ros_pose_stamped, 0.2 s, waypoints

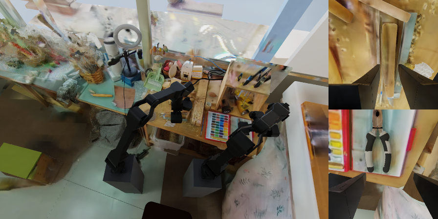R 187 -455 171, 0 1 -100, -2 -100 -1, 69. L 322 -55 110, -1 0 -100, -100 -4 1, 26. Camera -196 -16 1039, 50 3 -86, 6 -100 0
right_pose: {position: {x: 0.1873, y: -0.4553, z: 0.1714}, orientation: {x: -1.000, y: 0.012, z: -0.002, w: 0.005}}
right_gripper: {position: 0.0686}
left_pose: {position: {x: 0.3217, y: -0.0553, z: 0.1100}, orientation: {x: 0.719, y: -0.695, z: -0.001, w: 0.004}}
left_gripper: {position: 0.0264}

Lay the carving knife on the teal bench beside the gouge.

right_pose: {position: {x: 0.1872, y: -0.4554, z: 0.1715}, orientation: {x: -1.000, y: 0.013, z: -0.001, w: 0.005}}
right_gripper: {position: 0.0691}
left_pose: {position: {x: 0.3219, y: -0.0554, z: 0.1016}, orientation: {x: 0.721, y: -0.693, z: 0.000, w: 0.007}}
left_gripper: {position: 0.0270}
